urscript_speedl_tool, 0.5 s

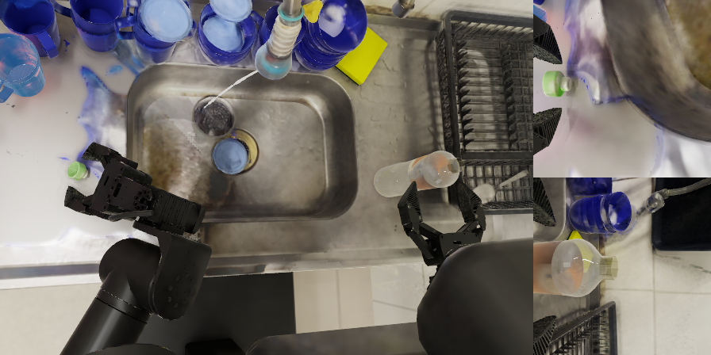R 512 658 129, -4 18 98, 100 -1 4, 95. L -107 794 123, -57 76 30, -34 11 -93, 53. Camera 812, 28 95 15, 96 -28 0

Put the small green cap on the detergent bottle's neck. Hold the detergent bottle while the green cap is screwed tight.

speedl(in_tool([-0.001, 0.001, 0.004, -0.01, 0.00, -0.01]), a=5) # right
rq_move(0) # right
speedl(in_tool([0.000, -0.002, 0.006, 0.00, 0.00, 0.00]), a=5) # left
rq_move(115) # left
